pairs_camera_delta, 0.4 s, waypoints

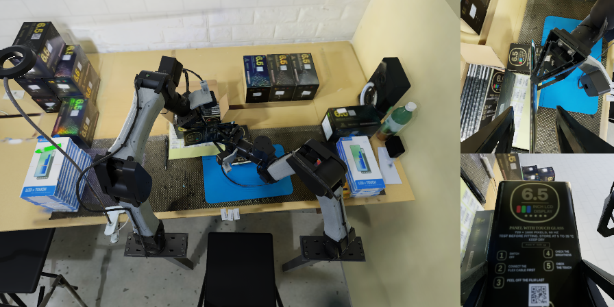R -47 -66 952, -87 -45 19, 8 -52 -85, 93. L -92 -112 857, 52 26 81, 29 84 -46, 44. Camera 948, 0 -47 -89

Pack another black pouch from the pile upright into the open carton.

R: position x=-1 y=+0 z=-7 rotation rx=+0.8 ry=-1.3 rz=+0.3 grip=-15 | L: position x=+0 y=+0 z=+0 rotation rx=+0.0 ry=+0.0 rz=+0.1 grip=+1
